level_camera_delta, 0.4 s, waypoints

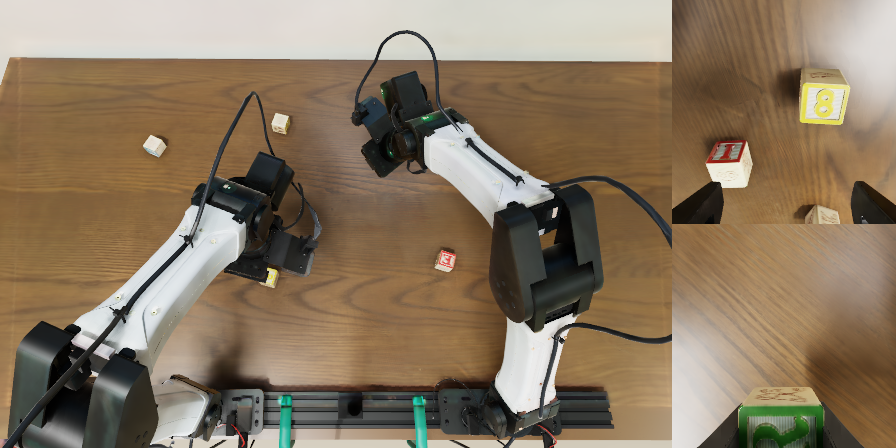R 86 720 406, -27 89 36, 76 -3 65, 30. L -132 692 191, -9 99 6, -23 4 -97, 60. Camera 790, 1 94 34, 100 -1 0

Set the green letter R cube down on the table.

R445503412499420503489 L509536479494505490501
